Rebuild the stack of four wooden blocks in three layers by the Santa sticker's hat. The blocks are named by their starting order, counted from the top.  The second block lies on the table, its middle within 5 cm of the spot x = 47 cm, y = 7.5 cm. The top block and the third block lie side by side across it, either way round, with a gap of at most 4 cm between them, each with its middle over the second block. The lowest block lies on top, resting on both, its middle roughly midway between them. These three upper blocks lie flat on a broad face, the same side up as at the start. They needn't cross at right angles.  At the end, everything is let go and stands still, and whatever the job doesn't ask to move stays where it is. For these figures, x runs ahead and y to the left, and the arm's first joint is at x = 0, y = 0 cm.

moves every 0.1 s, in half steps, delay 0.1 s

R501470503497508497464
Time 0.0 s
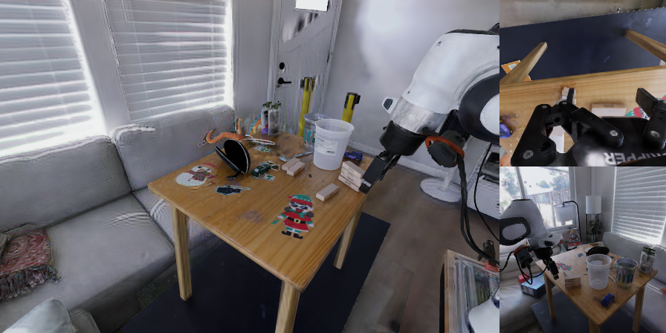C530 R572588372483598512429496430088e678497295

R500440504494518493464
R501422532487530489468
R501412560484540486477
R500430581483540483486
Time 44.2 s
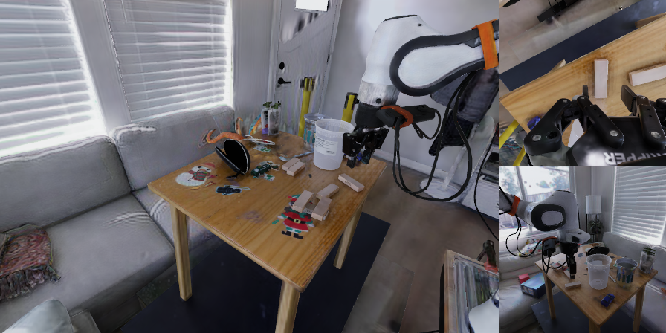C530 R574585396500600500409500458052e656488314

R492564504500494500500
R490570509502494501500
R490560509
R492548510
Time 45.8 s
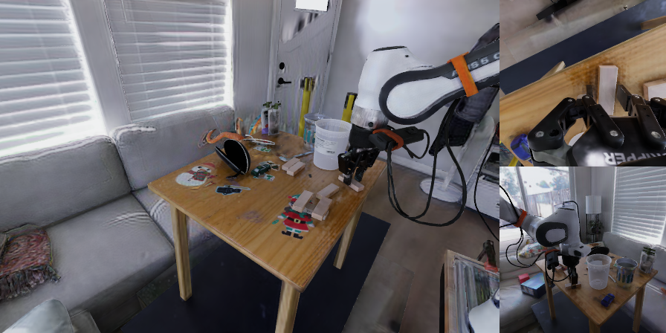C530 R573599396501600500411501455042e652488318

hold
hold
R499498497500502500460
R499498497500502500460
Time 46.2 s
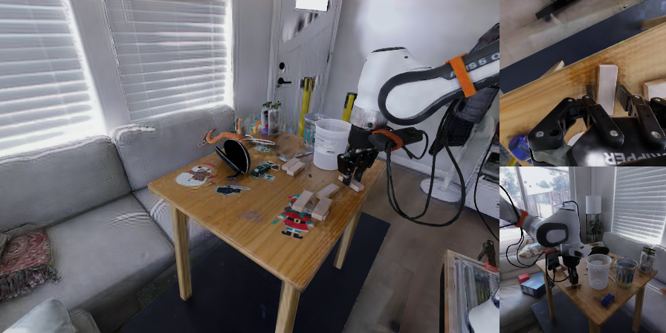C530 R573599396500600500411500455038e652488318

R501498498500500500462
R500498500500500500471
R500498500500500500476
R500498500500500500476
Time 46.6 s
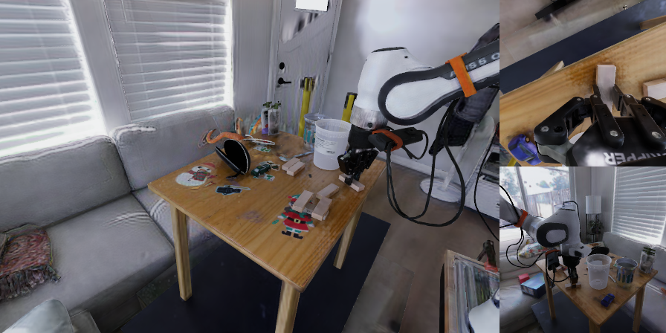C530 R573599396500600500411500455024e652488318

R500498500500500500476
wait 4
R500486500
R500474500
R488456487
R476442474
R472448466
R472460466
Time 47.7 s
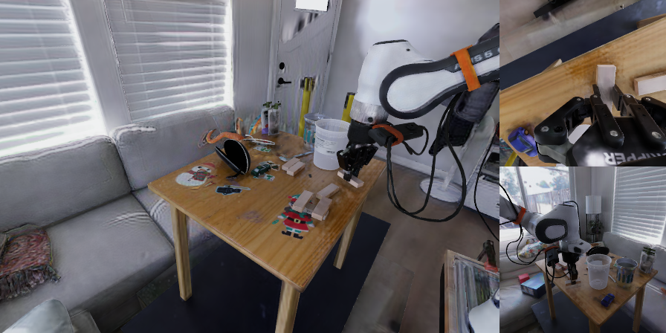C530 R570594395499600500411499454024e653488317

R479476471
R485486477
R488488481498504495490
R490488481498504495490
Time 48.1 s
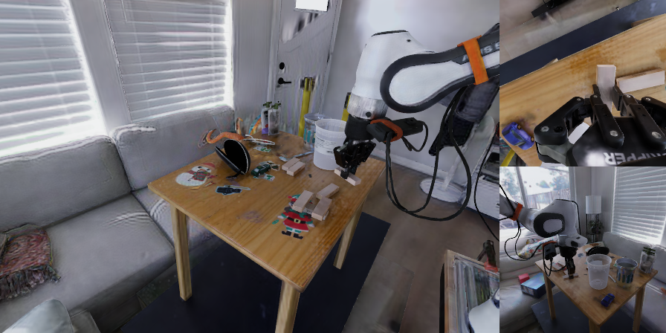C530 R566591392498600501412499453024e654488315

R488488481499504497490
R488490481
R493492485
R495492490498504495490
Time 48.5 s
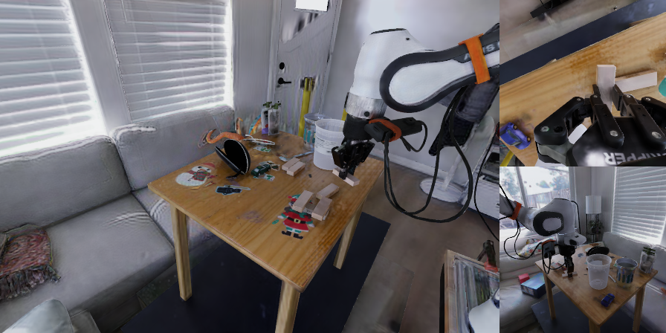C530 R564591390498600501411499453024e653488315

R498492493498504495490
R500492494498504495490
R500494494
R502496494
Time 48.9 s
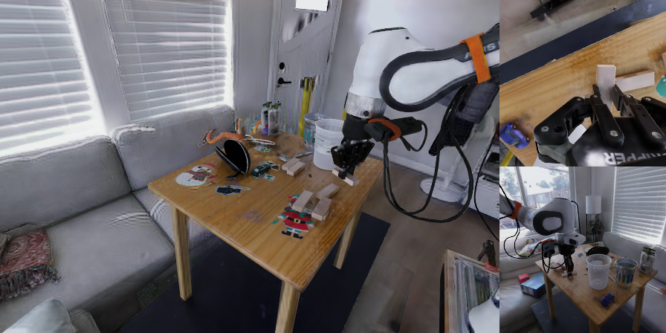C530 R564590389499600500411499454024e653488315

R500496496
hold
hold
R501502503
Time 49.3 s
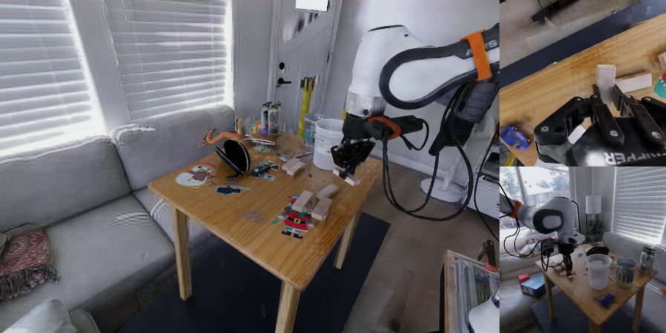C530 R564589388500600500411500455024e653488315

R502504505
R502504505
R502502505
R502500505
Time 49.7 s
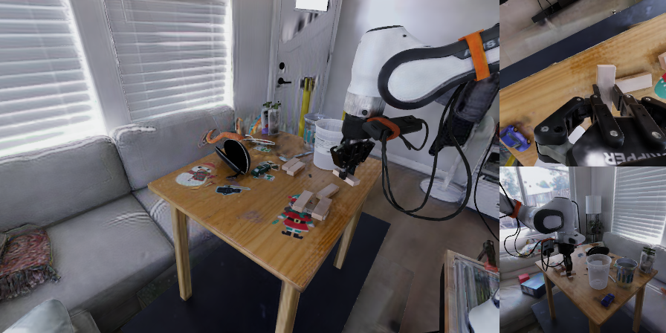C530 R564590388500600499411500455024e653488316

R503500503
hold
hold
hold
